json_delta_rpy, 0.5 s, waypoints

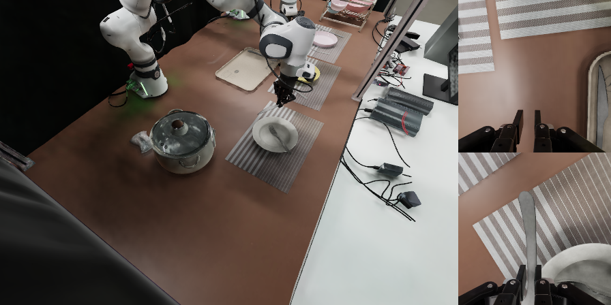R 668 -369 105, -3 -1 -100, 85 -52 -2, 14. L 434 204 77, 1 2 -100, -12 -99 -2, 18. Camera 825 -1094 762, -28 47 -84, 86 52 0

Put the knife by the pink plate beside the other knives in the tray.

{"right": {"position": {"x": -128.8, "y": 166.0, "z": 6.4}, "rotation": {"roll": 0.2, "pitch": -1.5, "yaw": 35.3}, "grip": 0.00}, "left": {"position": {"x": 82.4, "y": 158.3, "z": 9.8}, "rotation": {"roll": -1.2, "pitch": 0.6, "yaw": -2.7}}}
